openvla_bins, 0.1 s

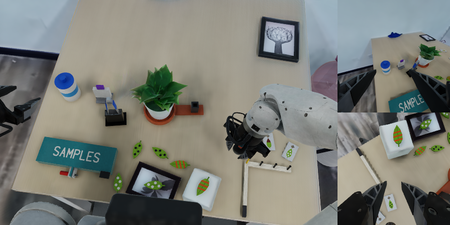R 211 119 923, -17 56 81, -76 -60 25, 34. L -393 -45 802, 39 -40 83, 89 41 -21, 80. Camera 988, 0 -43 -90

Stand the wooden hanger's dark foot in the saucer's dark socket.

133 134 129 130 124 115 109 128 128 128 128 128 128 255
